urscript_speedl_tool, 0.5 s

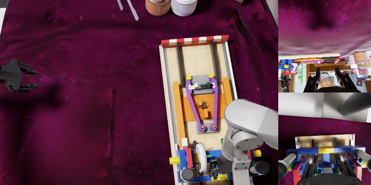R 220 967 98, 3 96 -27, -100 0 -9, 39. L -299 969 362, 70 70 11, -16 0 99, 33. Camera 1113, 0 95 32, 100 0 0

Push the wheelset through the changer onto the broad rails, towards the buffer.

speedl(in_tool([0.025, 0.002, 0.066, 0.00, -0.22, 0.00]), a=5) # right
rq_move(117) # right
speedl(in_tool([0.000, 0.000, 0.000, 0.00, 0.00, 0.00]), a=5) # left
rq_move(136) # left
